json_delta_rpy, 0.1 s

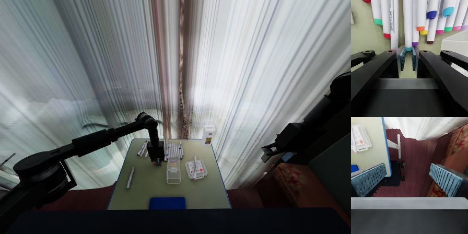R 372 -430 273, 0 1 -100, 1 -100 -1, 84. L 505 117 16, -1 0 -100, 2 -100 0, 12. Base. Camera 108 1 739, 78 0 -63, -1 -100 -1

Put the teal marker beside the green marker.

{"left": {"grip": 0.04}}
